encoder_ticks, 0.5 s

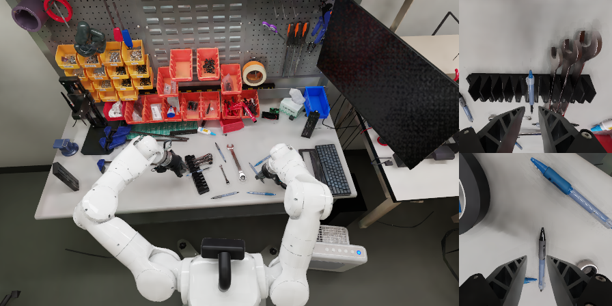R joints 53 -84 -86 -91 -42 -29 -25, 512 -160 53, 22 14 -97, -56 83 0, 23. L joints -48 -44 65 -84 100 -21 50, 505 220 89, 22 -42 -88, 89 46 0, 15. Camera -103 -26 1216, 53 3 -85, 6 -100 0
2647,1094,1066,1007,1570,1717,1765,23,1506,1550,2788,1089,3191,1808,2617,15

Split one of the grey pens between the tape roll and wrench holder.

2643,1080,1078,1013,1585,1709,1772,24,1506,1550,2788,1089,3191,1808,2617,14
